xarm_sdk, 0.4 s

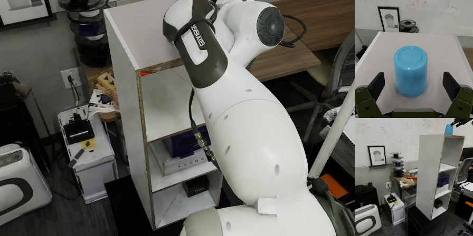R 633 -152 371, 86 13 -49, 15 -99 0, 88. Camera -146 148 942, 62 -22 -75, -33 -94 0
arm.set_servo_cartesian([632.6, -151.8, 370.8, -179.8, -60.8, 8.2])
arm.set_gripper_position(850)

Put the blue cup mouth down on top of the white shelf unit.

arm.set_servo_cartesian([571.6, -156.8, 365.1, -180.1, -59.8, 9.1])
